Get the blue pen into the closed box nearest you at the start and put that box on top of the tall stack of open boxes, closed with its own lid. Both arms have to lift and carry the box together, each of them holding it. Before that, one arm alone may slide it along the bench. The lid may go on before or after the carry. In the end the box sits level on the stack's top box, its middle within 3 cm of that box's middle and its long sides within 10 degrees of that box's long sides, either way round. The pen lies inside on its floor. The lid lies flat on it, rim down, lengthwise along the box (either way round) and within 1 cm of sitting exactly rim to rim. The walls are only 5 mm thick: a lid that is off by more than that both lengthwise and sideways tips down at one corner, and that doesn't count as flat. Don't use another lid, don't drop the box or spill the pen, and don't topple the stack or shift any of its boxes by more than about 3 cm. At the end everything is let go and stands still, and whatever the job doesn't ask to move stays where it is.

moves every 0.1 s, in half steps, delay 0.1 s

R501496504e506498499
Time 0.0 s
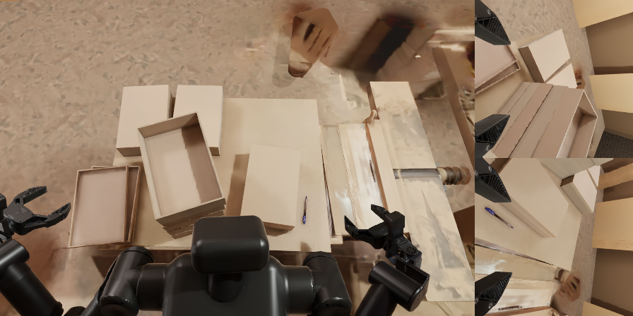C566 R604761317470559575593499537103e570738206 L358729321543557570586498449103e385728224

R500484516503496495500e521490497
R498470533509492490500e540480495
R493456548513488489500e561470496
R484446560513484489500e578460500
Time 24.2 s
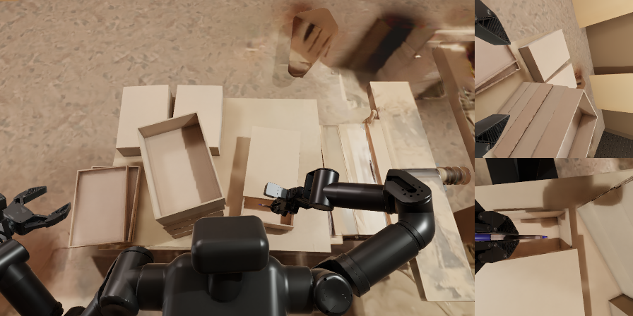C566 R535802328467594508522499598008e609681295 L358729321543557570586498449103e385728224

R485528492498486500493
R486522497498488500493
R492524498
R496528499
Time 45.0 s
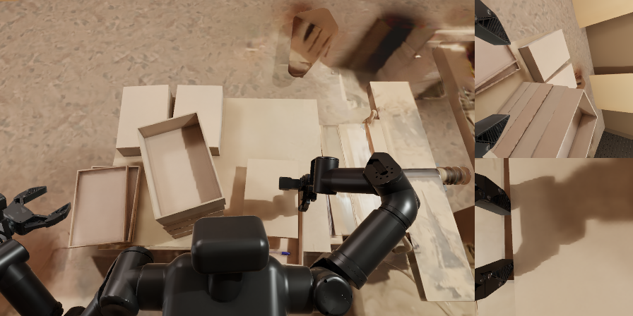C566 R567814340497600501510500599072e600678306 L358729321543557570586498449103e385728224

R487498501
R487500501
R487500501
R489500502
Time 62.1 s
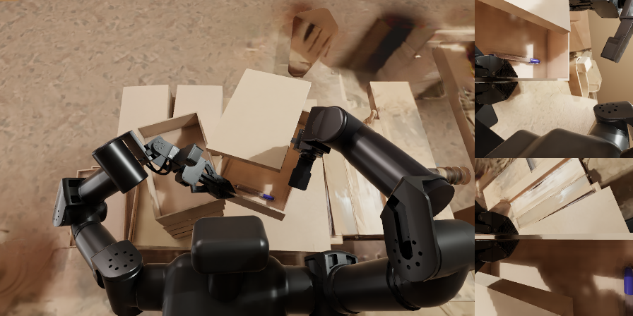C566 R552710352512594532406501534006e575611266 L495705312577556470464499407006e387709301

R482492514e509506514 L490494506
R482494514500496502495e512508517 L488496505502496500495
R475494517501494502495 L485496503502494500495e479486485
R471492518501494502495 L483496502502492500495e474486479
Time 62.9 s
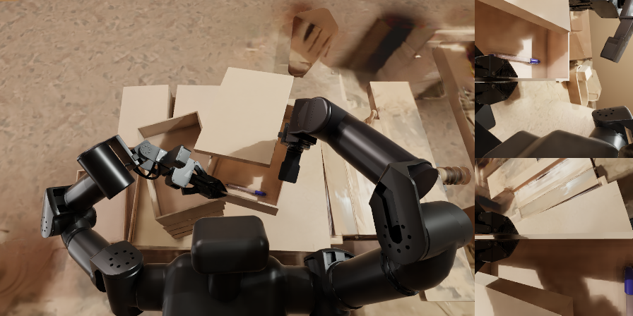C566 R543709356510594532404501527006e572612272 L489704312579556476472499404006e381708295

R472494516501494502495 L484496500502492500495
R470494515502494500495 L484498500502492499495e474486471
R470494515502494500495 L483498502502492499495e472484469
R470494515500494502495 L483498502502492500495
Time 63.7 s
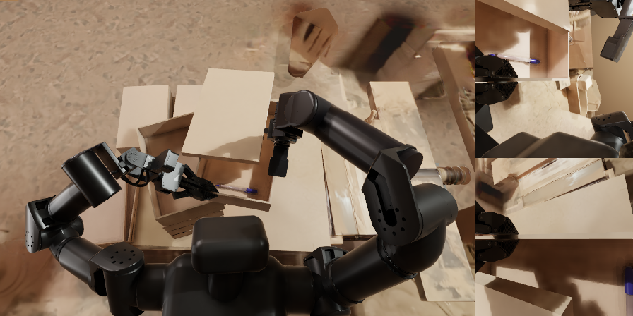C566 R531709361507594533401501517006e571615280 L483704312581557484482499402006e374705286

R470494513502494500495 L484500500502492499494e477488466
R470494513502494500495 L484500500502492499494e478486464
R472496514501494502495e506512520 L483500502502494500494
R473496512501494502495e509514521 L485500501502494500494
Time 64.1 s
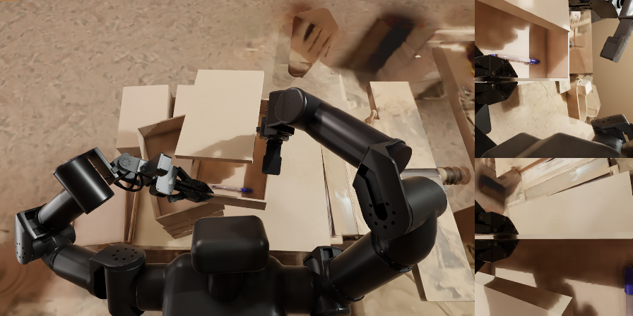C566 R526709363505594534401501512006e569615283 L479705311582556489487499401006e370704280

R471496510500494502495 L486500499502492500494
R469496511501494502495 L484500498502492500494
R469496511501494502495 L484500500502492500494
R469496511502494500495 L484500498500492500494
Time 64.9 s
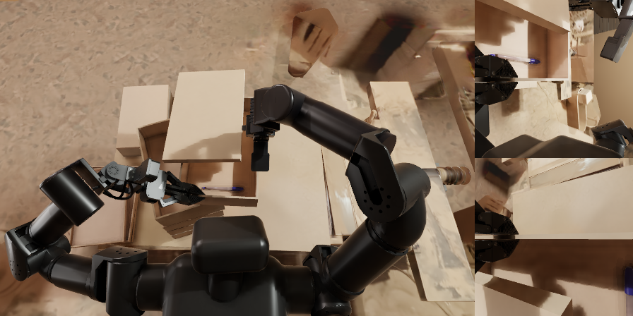C566 R515710365502594534400501503006e568619290 L473705310582557496495499400006e368706272

R469496509500494502495 L484500498502492500494
R469496509501494502495e499514520 L484502498502492500494
R471496510e503516521 L486502499502494500494
R471498508501496502495 L486500499500494500494e497504477
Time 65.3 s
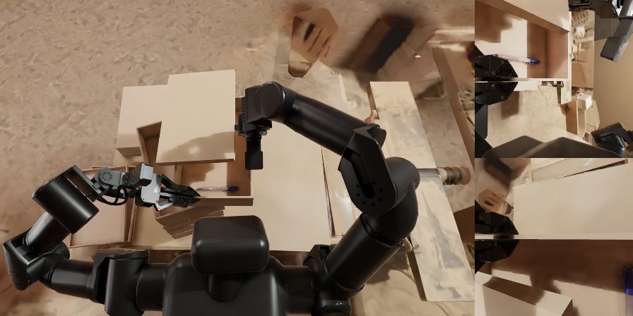C566 R509710366500594534400501498006e565621294 L470706309582557500501499400006e368708266

R469496509501494502495 L486500499500494500494e494502472
R467494509502494500495 L484500500502494500494
R468496507500494500495e495518521 L484500498502494499495
R468498507500494500495e498522524 L484500496502492499495
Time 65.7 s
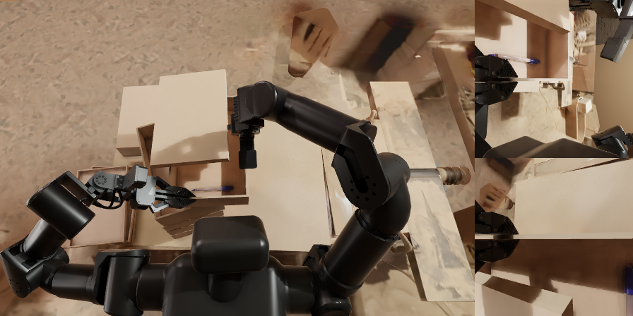C566 R504711367499594534400501494006e563623297 L467706309582557503505499400006e368710263

R468500507500494502495 L486500497502492500495e495502468
R482496506 L492498500e491486469
R482494506501498502495 L489500502
R474496506501496502495e498516518 L486500499502496499494
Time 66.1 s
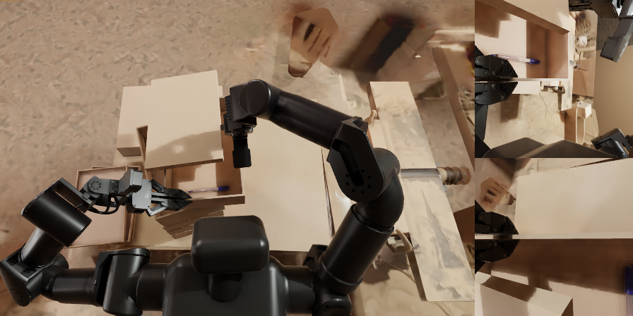C566 R498711368498594534400501491006e562627301 L464706308582557506508499400006e368711258

R468496507501494502495e497522522 L484500498502494499494
R468498507500494502495 L486500499500494500494e497500469
R470496507 L486500499500494500494e496492464
R468496505500496502495 L482502498502494500494
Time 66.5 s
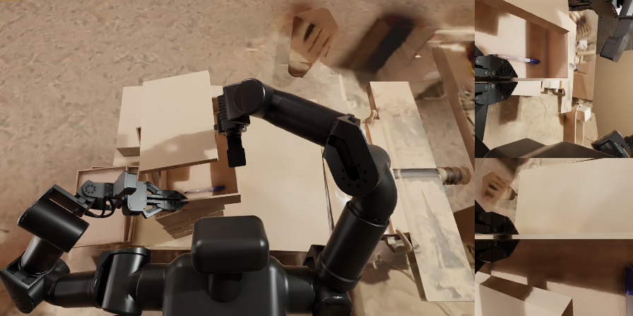C566 R492712369496594534401501486006e560630305 L461707307582557510513499401006e368713254

R479496503e500518516 L490500500
R478496505501496502495e502522519 L490500500502496500494
R470498505501496502495 L486500499502494500494e500498467
R468496505500496502495 L484500498502494499494e501496461
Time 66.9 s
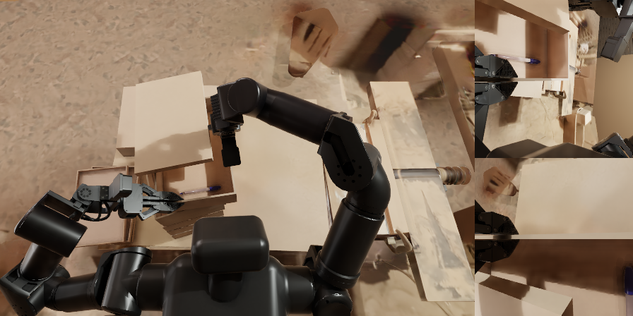C566 R488712369495594534401501483006e558632307 L458707307581557512515499401006e369714250

R468496505500494502495 L484502498500494500494
R470496505e490524518 L484502498500494500494
R472496504501496502495e493526519 L484500498
R475498502 L488500499502496500494e503496470
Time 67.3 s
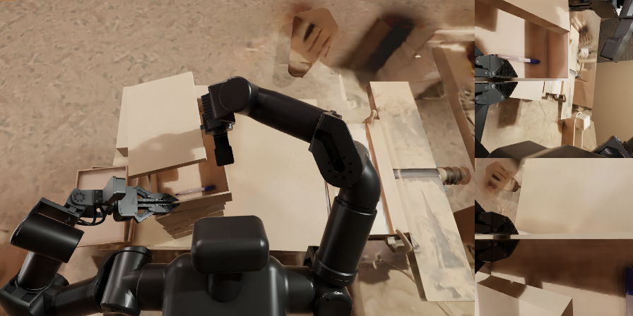C566 R482713370494594534402501479006e554635310 L455708306581557515519499402006e370715244

R479496503500498502495 L489500502e499492469
R478494505 L487500501502496500494
R479496503500498500495e492522515 L490500500
R481494504500498502495e498524516 L492500500502496500494
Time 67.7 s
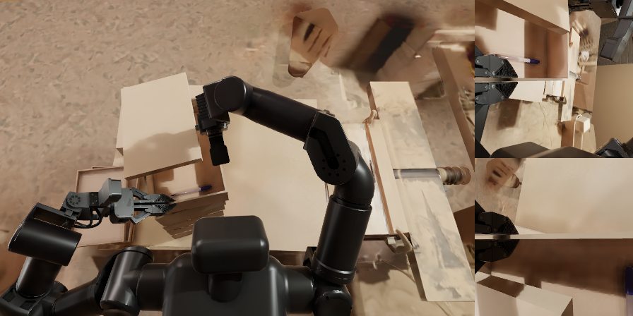C566 R479713370494594533403501477006e552638312 L453708306581557518522499402006e370715240

R481498502499498504495 L492500500e501492478
R485496503 L492498500e500490475
R485494503501498502495 L494500501
R487494503e498518510 L494500501500498500494
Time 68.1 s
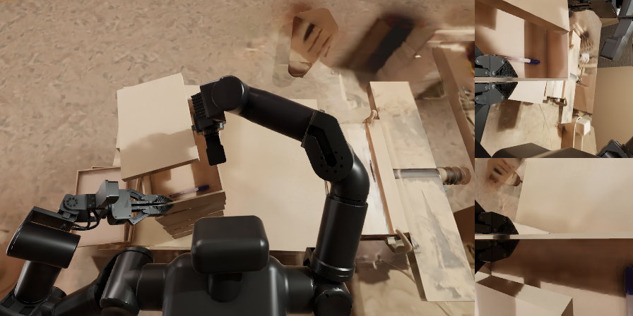C566 R476713370493594533403501476006e551641314 L451708306580557519523500403006e371715236

R487494501e499520512 L494498499
R487496501 L496498501
R489494504500500502495 L496498501
R489494502 L496496501502498500494e500492482
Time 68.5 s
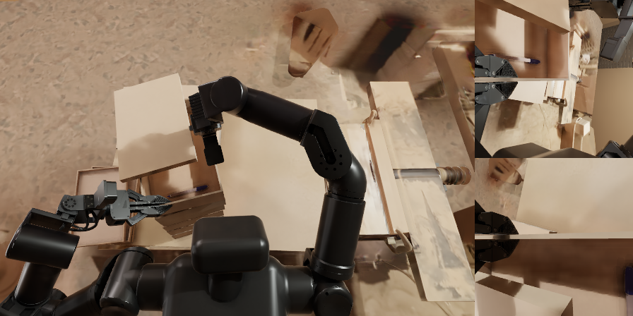C566 R474713370492594533403501475006e551644316 L450709305580557519524499403006e371715235

R491494502 L498496501e500490482
R491494502500498502495e498518510 L496498501
R489494504e499522512 L496498501
R489496502 L496498501
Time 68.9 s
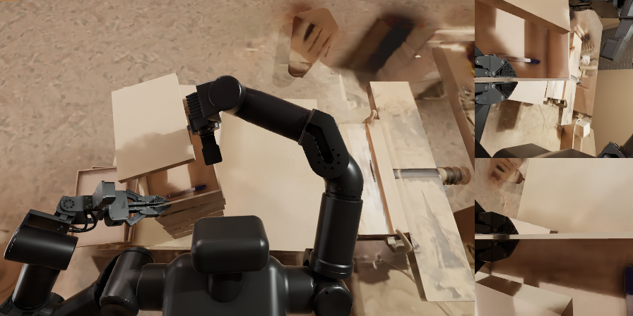C566 R472713371492594533404501473006e549645317 L449709305580557520525499403006e372714232

R491496502 L496498501502498499494
R491494502 L496498499
R489494502 L496498501
R493494503e499514506 Le498488489
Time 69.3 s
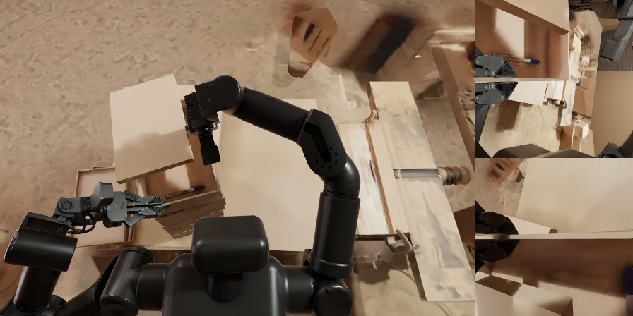C566 R471714370492594533404501473006e548647318 L448709305580556521527499404006e372715231

R495492503e503514507 Le496488493
R496496501
R498494501
R498492501 L501496502
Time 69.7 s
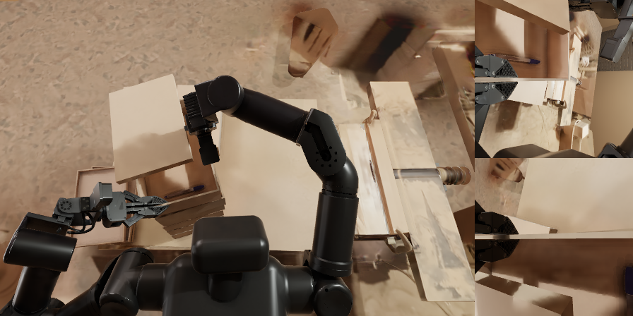C566 R470714371492594533404501473006e548649318 L448709305580556521527499404006e372714230

R498492501
R498494501
R498494501
R498496500
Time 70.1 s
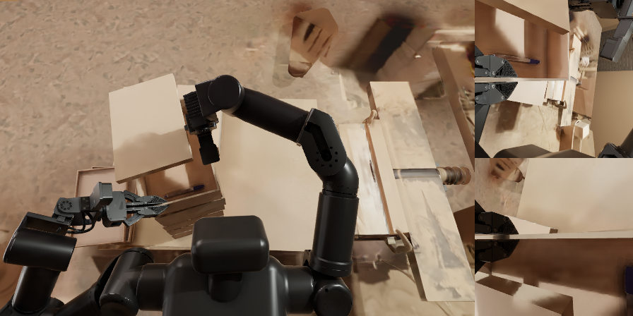C566 R471713371492594533404501473006e548649318 L448709305580556522526500404006e372714230

hold
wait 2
R498502500 L500504498
R498506500 L500506500
R500508500 L502508500
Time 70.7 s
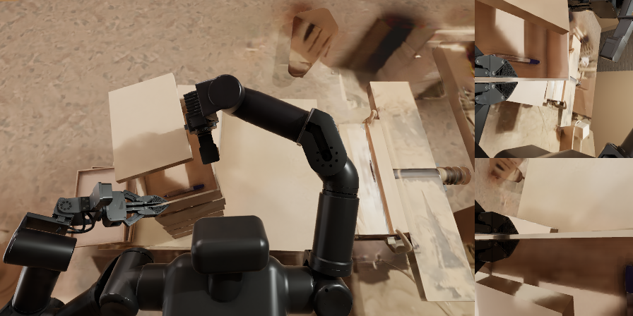C566 R470713371492594533403501474006e549649318 L448709306580556522526500404006e372714229

R500510500 L502510499
R500512500 L500512498
R499510498e502518509 L500510498
R500510498e504520509 L502508499e499490487
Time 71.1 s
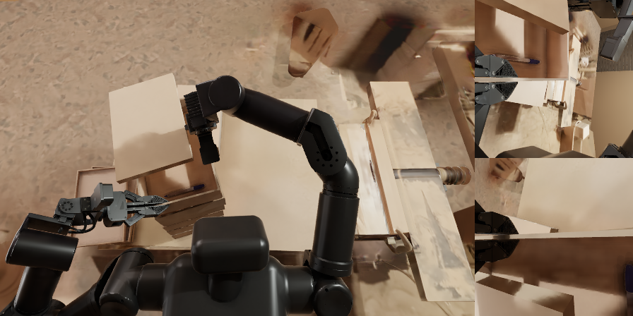C566 R471714371491594534403501474006e549650318 L448710306580556522526501404006e373714228

R500512498 L502510499e499488485
R500512500 L500512498
R498512500 L500510500
R498512500 L500510500
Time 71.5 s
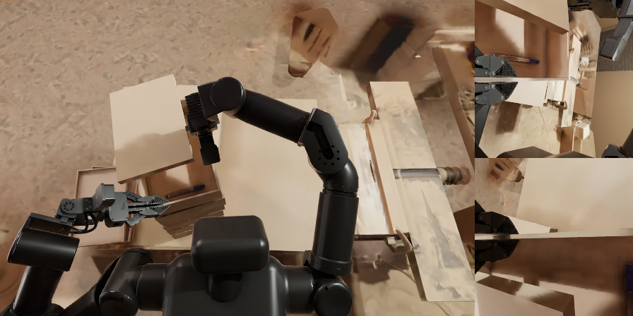C566 R471715371491594533403500474006e550652320 L448711306580556522526501404006e373714226

R500512498 L500512498
R500512498 L500512498
R499512498e503518507 L500512498
R499512498e503520507 L500510498e502490484
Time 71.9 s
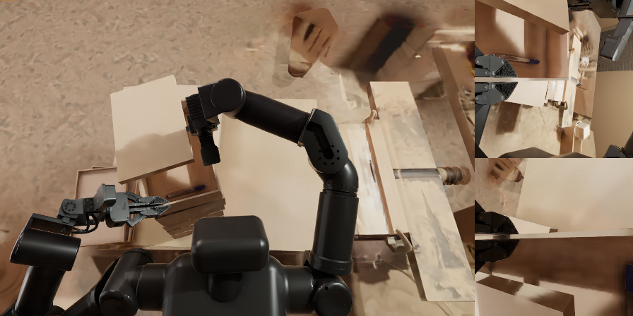C566 R471717372491594534403500474006e550653320 L448712306580556522526501404006e374714225

R499514496 L501510496e502488484
R499510498 L499508498
R499508498 L499508498
R498510500 L500510498
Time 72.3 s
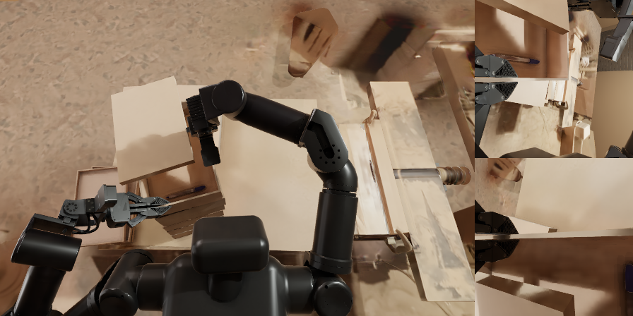C566 R471718371491594533403500474006e550655321 L448714306580556522526500403006e374713223

R498510500 L500510498
R499510498 L500510498
R499512498 L500510498e501488488
R499510498 L500508498e499486487
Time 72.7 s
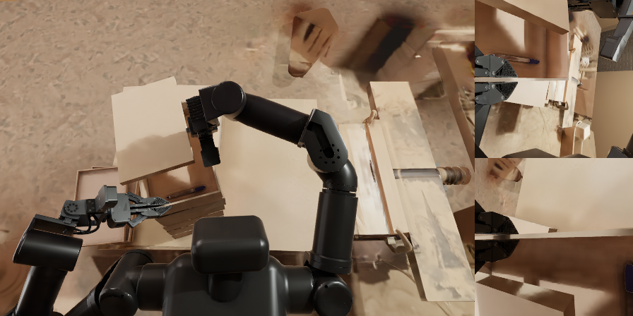C566 R471719372491594534403500474006e550656321 L448715306580556522526501404006e375713222

R499510498e501516506 L499510498
R499514498e503518507 L500510498
R499512496 L501510496
R501512496 L501510496
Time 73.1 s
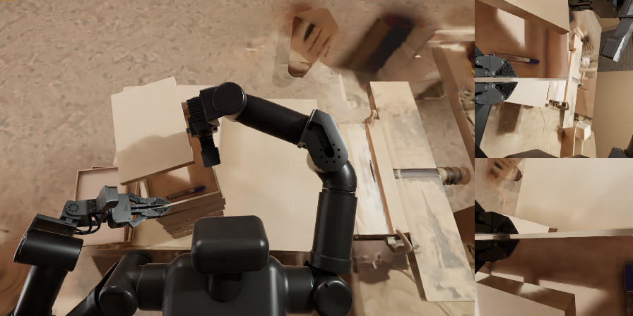C566 R471720372491594534403500474006e551657321 L448716306580556522526501404006e375712220

R501514496 L501510496
R501516496 L501510496e498486489
R500500500500500500495 L500500500500500500495
hold
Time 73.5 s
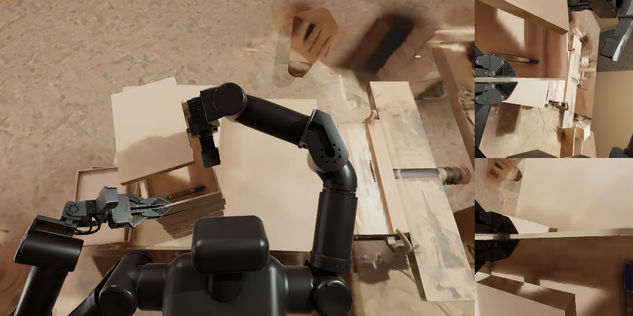C566 R471720372491594534403500474006e551657321 L448716306580556523526501404006e376711219

hold
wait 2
R500502500500500500517 L500502500500500500517
R500502500500500500517 L500502500500500500517
R502504499500500498514 L500502498498500500514
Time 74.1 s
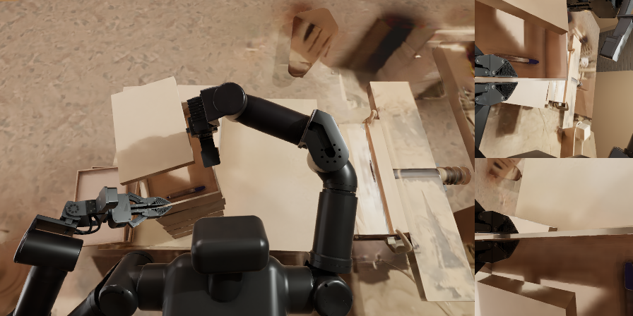C566 R470719372489594533403498474017e551657321 L448716306580555523526502403016e375710218

R506506501501500496506 L500502498498500500506
R506506501
R504504501
R504502501
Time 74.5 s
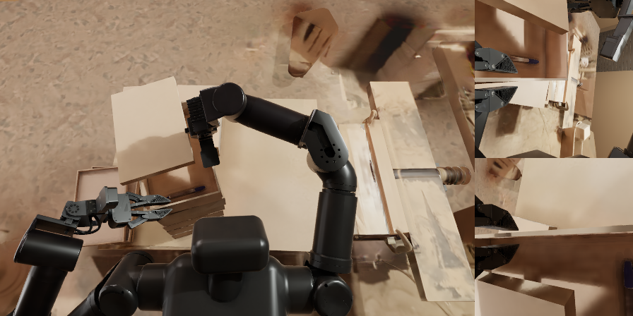C566 R470720372490594534403499474022e551657321 L448716306580555523526502403022e375710219

hold
R506456485500500500512 L500458500500500500517
R509412469500500500512 L500416500500500500517
R508384467501500502521 L494394509507500504530
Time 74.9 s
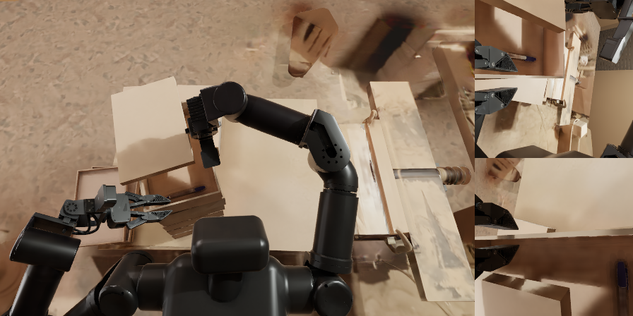C566 R471715369492594533403500475028e552655321 L449711305581555521526498403030e373708222

R508386465501498502516 L494392509507500504522
R505430481504498501510 L496434507505500503514
R499474496e501476488 L499476506505500503505
Re499488494
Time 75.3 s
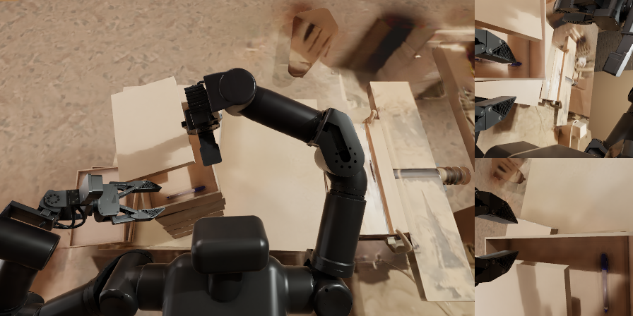C566 R473698364490594534404500474046e554647317 L448695306580556522526501403055e366700233

hold
hold
hold
L500496502500498498500e500502498
L500490510500496492500e502506499
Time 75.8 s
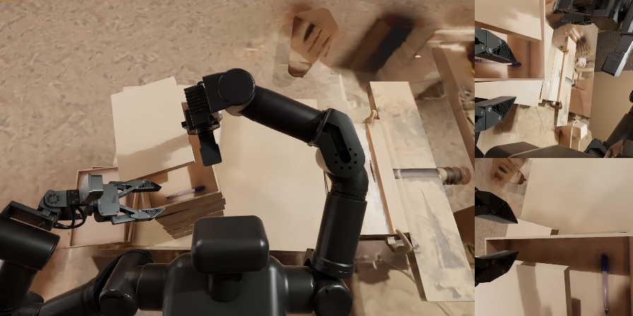C566 R473698364491594534403500474046e554646317 L448695306580556523526502404056e366700233

L497480520498492483500e505512497
L495468530498486475500e505516495
L489458538497482469500e508522494
L483452547495478462500e510526494
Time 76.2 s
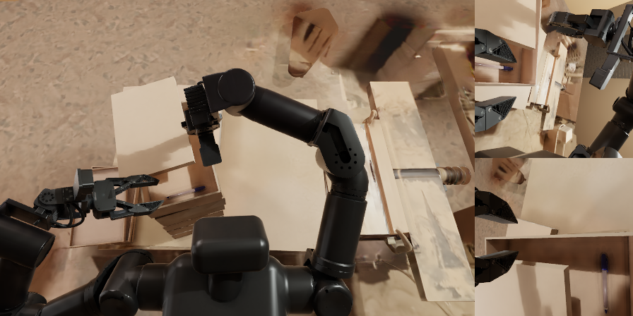C566 R473698364491594534403500474046e554646317 L448690311585545528533496406056e367702233

L473448555492474457500e512530495
L459446562489472452500e514534495
L443448569488468448500e518538494
L428456571482466446500e520542494
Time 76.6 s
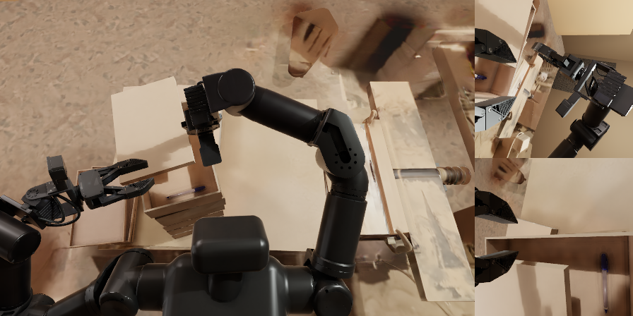C566 R473698364491594534403500474046e554646317 L441679323588520543547477415056e369708232

L415468572478466444500e521542497
L404482574475466443500e523544497
L395502572470466444500e525544500
L390520566466470445500e526544502
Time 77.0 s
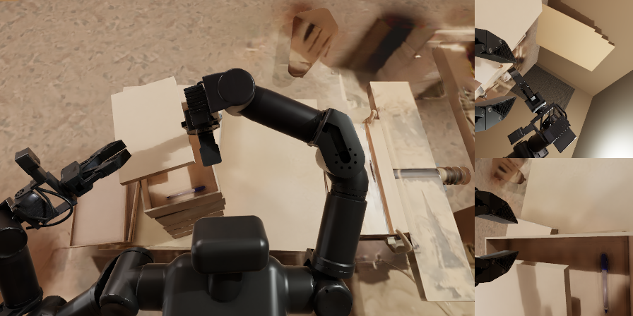C566 R473698364491594534403500474046e554646317 L424674338577496563551444435056e373716231

L393540561464474444500e526542502
L401558555461476446500e528542503
L411574547461480450500e530542505
L423584537462486452500e529538507
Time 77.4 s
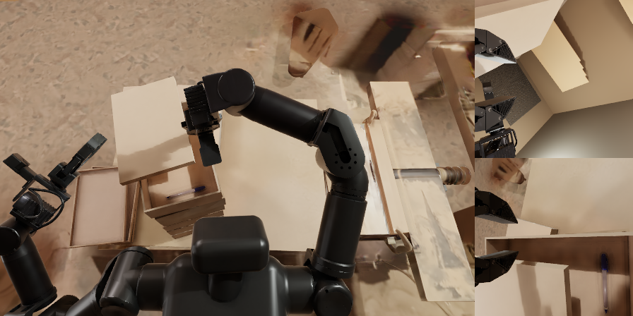C566 R473698364491594534403500474046e554646317 L403683350561489579532413463056e378725232

L438588528464490454500e527534508
L454590522466494461500e525532508
L467584517469498466500e522528509
L477574511474498469500e519522507
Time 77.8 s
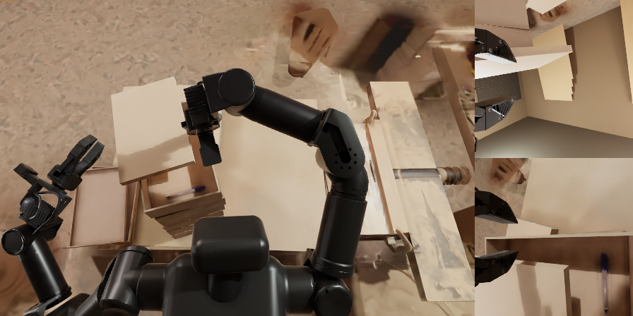C566 R473698364491594534403500474046e554646317 L391703356553495585503400492056e384732233

L486560509479500475500e518518504
L493548504486500482500e513514505
L495526503492500490500e507508504
L496512501495500495500e504504501
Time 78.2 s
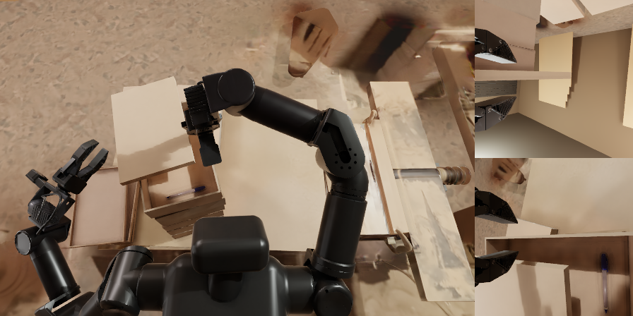C566 R473698364491594534403500474046e554646317 L389712357553497585491400503056e386734234

hold
hold
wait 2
L508500508
L519498515
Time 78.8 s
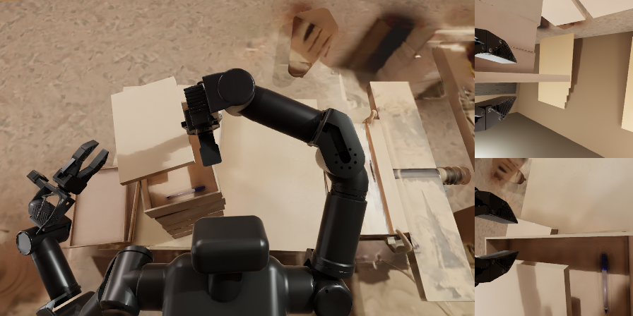C566 R473698364491594534403500474046e554646317 L389713357552498585489401504056e387735235

L525498516
L523498516
L520496513
L518496512
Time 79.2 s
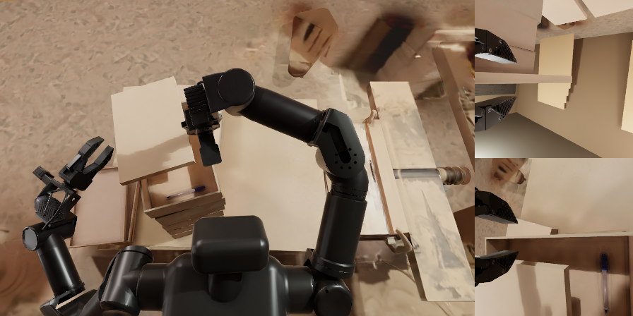C566 R473698364491594534403500474046e554646317 L393713361552498585489401505056e388736236

L514496510
L514496510
L514498510
L513498507e496496499
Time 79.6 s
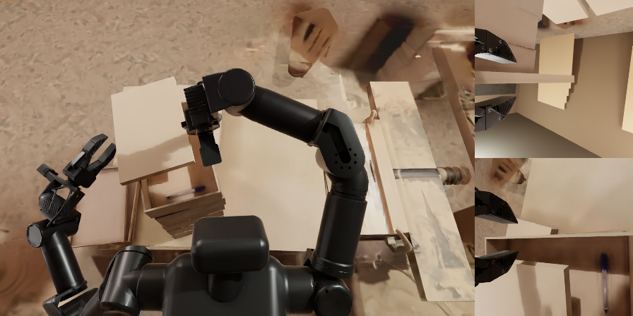C566 R473698364491594534403500474046e554646317 L396713363552498585489401505056e388737237

L511496507e495496497
L511502507
L511500505
L509498504
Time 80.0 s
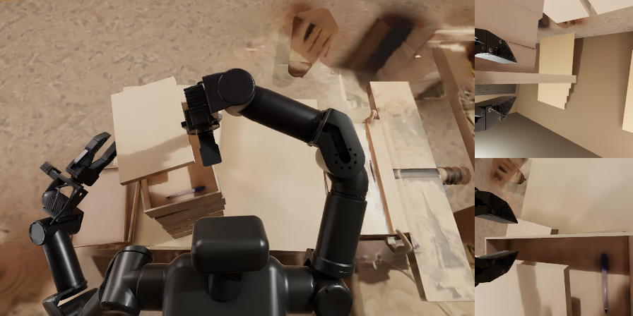C566 R473698364491594534403500474046e554646317 L397712364552498585489401504056e388737237

L509498506
L509498506
L507496504
L507498504
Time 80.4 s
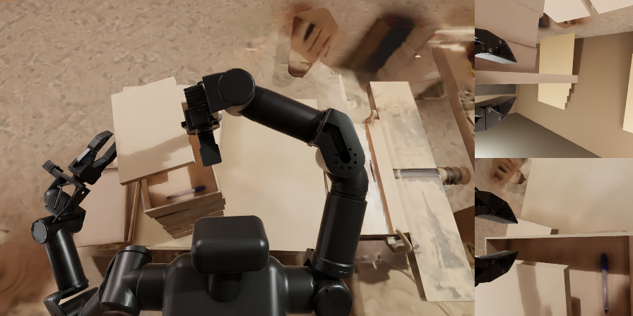C566 R473698364491594534403500474046e554646317 L399712365552498585489401504056e388737238

L507498504
L507498504
L507498504
L507498506
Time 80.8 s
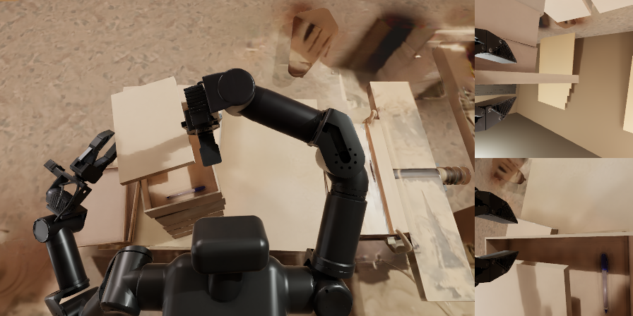C566 R473698364491594534403500474046e554646317 L400712366552498585489401505056e389738238

L507498506
L507498504
L505498503
L504498501
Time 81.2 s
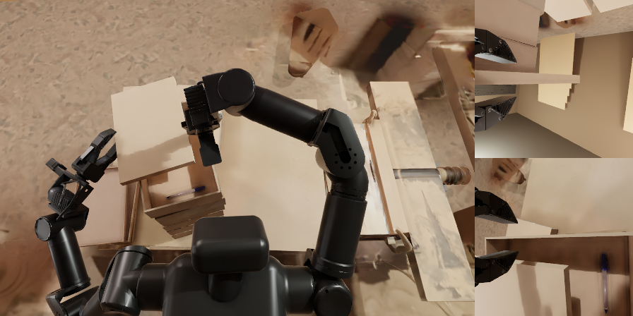C566 R473698364491594534403500474046e554646317 L401712367552498585489401504056e389738239

hold
hold
hold
L500498500502500500460
L500498500502500500460
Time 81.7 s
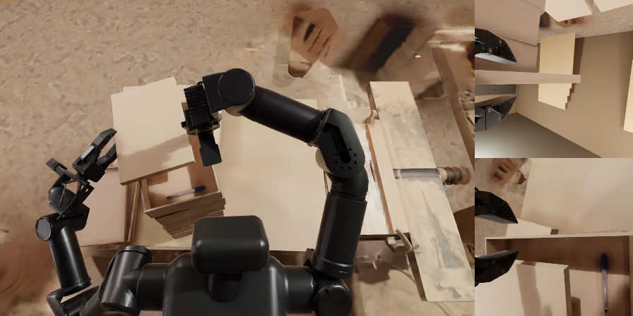C566 R473698364491594534403500474046e554646317 L401712367552498585489401504051e389738239

L500500500500500500460
L500500500500500500471
L500500500500500500480
L500500500500500500480
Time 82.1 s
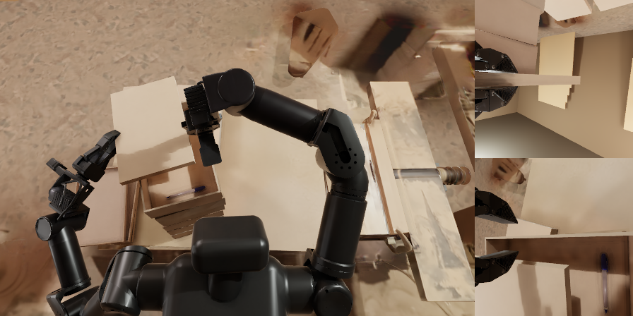C566 R473698364491594534403500474046e554646317 L401712367552498585489401504021e388738239

L500500500500500500480
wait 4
L501466494505500514490
L504432491509502525490
L508446481508502518490
L512478476505500505490
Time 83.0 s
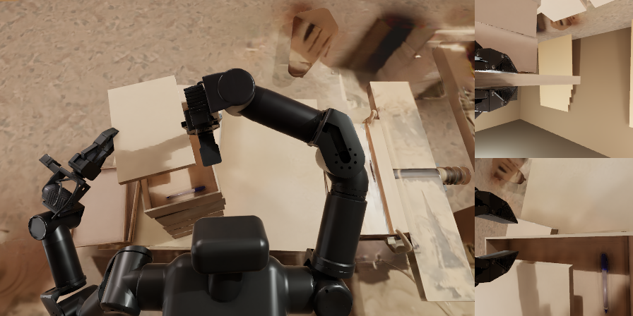C566 R473698364491594534403500474046e554646317 L402704365553500585501400500021e387736238

L512500474
L512500474
L513498472
L512498476
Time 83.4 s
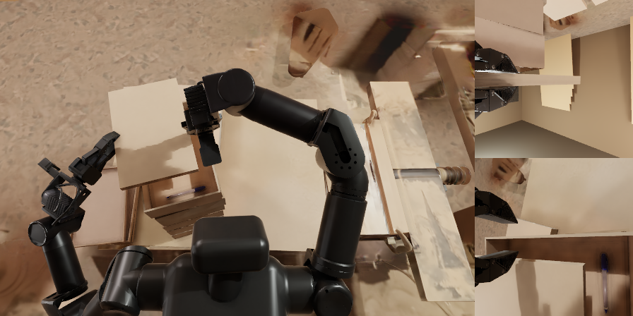C566 R473698364491594534403500474046e554646317 L405704361553500585501400500021e389737235

L512498476
L512496474
L513498472
L512498474
